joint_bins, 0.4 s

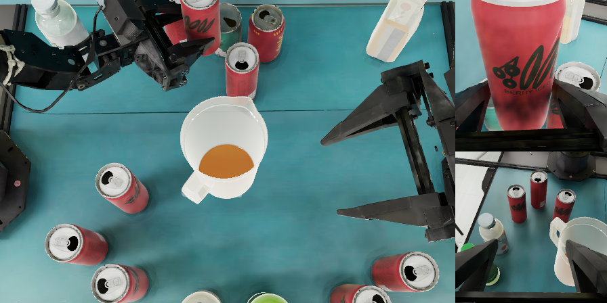R joints 11 -31 21 0 40 0, -65 -97 390, -14 86 -50, 99 17 1, 64. L joints 29 2 48 0 -37 0, 227 58 179, 48 -85 -23, -87 -50 0, 55. Camera -165 6 807, 28 1 -96, 0 -100 -1

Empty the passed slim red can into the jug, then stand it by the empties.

128 128 128 128 128 128 255 129 162 133 129 89 127 170
